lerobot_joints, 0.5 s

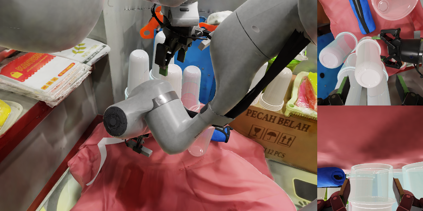R joints -15 45 53 -126 -111 108 -40, 557 -17 36, 68 -36 -64, 47 88 0, 81. L joints -31 17 5 -102 0 119 101, 566 -32 232, 0 1 -100, -80 60 1, 87. Camera -72 22 668, 73 -2 -68, 0 -100 3
{"right_j1.pos": -15.4, "right_j2.pos": 45.2, "right_j3.pos": 53.0, "right_j4.pos": -125.8, "right_j5.pos": -111.3, "right_j6.pos": 108.3, "right_j7.pos": -39.7, "right_grip.pos": 93, "left_j1.pos": -31.5, "left_j2.pos": 16.7, "left_j3.pos": 5.5, "left_j4.pos": -102.2, "left_j5.pos": -0.3, "left_j6.pos": 118.5, "left_j7.pos": 101.1, "left_grip.pos": 99}

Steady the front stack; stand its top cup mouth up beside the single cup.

{"right_j1.pos": -15.4, "right_j2.pos": 45.3, "right_j3.pos": 53.1, "right_j4.pos": -125.8, "right_j5.pos": -111.1, "right_j6.pos": 108.4, "right_j7.pos": -39.8, "right_grip.pos": 87, "left_j1.pos": -31.0, "left_j2.pos": 18.6, "left_j3.pos": 5.3, "left_j4.pos": -101.6, "left_j5.pos": -1.1, "left_j6.pos": 119.9, "left_j7.pos": 101.7, "left_grip.pos": 100}
